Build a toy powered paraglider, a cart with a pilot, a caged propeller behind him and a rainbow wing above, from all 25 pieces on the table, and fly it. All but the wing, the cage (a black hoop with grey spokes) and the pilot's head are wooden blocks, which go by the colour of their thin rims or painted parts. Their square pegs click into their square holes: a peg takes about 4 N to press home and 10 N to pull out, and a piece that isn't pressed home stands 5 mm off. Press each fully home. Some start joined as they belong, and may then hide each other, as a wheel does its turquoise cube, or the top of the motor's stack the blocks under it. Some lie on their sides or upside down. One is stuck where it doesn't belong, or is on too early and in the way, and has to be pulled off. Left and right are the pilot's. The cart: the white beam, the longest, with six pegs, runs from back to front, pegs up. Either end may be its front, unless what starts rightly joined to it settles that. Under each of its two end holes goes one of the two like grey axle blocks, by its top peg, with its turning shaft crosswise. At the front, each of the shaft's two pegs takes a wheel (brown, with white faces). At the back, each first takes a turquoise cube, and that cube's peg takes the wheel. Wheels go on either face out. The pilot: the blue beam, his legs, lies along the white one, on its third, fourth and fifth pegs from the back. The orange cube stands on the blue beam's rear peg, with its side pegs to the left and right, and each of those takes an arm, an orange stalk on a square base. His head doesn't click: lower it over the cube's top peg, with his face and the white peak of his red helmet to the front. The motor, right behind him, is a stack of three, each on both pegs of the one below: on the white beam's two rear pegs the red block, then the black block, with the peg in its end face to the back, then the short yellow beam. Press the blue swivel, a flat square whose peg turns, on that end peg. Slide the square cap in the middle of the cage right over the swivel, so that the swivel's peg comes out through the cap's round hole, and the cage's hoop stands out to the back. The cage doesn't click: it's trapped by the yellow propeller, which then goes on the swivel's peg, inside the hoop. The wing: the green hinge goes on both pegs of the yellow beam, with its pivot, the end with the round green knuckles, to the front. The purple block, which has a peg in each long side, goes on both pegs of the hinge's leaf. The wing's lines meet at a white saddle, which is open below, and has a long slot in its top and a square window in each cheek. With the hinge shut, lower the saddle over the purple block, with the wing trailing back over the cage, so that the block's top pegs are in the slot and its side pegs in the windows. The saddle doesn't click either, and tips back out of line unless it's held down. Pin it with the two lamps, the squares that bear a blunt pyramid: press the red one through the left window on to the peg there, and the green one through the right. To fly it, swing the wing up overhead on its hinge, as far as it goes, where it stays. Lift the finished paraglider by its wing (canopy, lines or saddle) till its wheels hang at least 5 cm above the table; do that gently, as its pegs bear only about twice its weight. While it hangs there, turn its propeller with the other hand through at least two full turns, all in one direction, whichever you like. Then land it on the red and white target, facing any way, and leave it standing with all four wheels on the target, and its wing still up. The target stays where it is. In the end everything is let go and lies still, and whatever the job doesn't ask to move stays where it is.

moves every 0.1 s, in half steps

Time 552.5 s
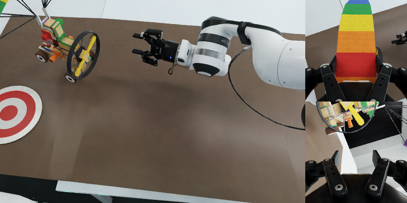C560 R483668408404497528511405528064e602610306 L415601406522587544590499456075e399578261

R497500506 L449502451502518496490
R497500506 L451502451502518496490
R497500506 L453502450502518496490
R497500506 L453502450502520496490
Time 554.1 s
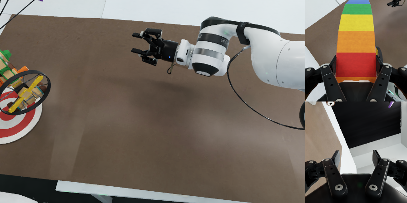C560 R482669409404496528512405528064e602611307 L377605377535587534572498430075e391580246

L458504458502518496490
L458504458502518496490
L456506458502518496490
L456506460504518496490
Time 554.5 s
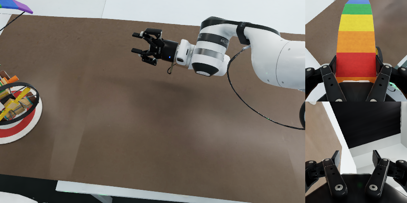C560 R482668409404496528512405528064e602611307 L369608371538587531567497425075e389581244

L456510462504518498490
L456514464504518498490
L465520469502514498490
L473526475502512500490
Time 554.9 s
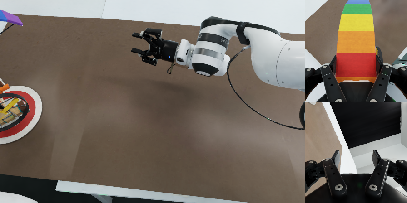C560 R482668409404496528512405528064e602611307 L360612364542586528560497420075e387581244

L489532487502508500490
L499534494502506502490
L506530499
L506524503
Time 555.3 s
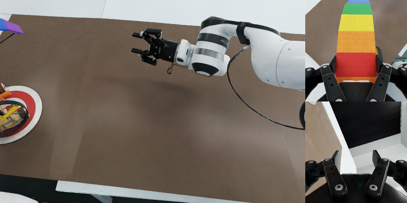C560 R482668409404496528512405528064e602611307 L358617363544586526558495419075e387582243

L504518504
L502514502
L502510500
L502510500
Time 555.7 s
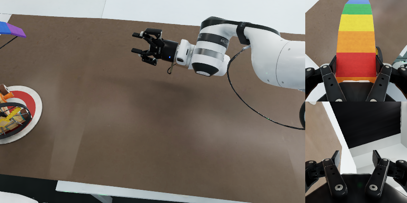C560 R482668409404496528512405528064e602611307 L359621363544586526558495419075e387582242

L502512500
L502508502
hold
hold
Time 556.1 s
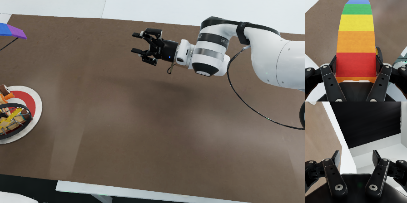C560 R482668409404496528512405528064e602611307 L359622363544586527558496419075e387582242

hold
hold
hold
hold
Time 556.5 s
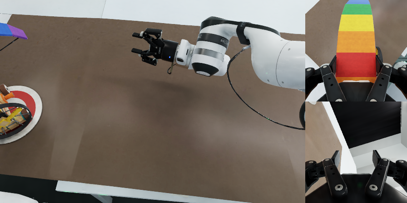C560 R482669409404497528512405528064e602611307 L359622363543586527558497418075e387582241

hold
hold
hold
hold
hold
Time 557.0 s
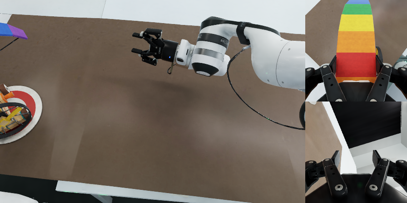C560 R482669409404497528512405528064e602611307 L359622363543586528558498418075e387582240

L500500500498500500514
L500500500498500500513
L500500500498500500513
L500500500498500498509
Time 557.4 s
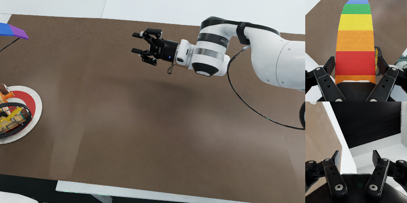C560 R482669409404497528512405528064e602611307 L359622363543586528558498418088e387582240

hold
hold
hold
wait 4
L490486497
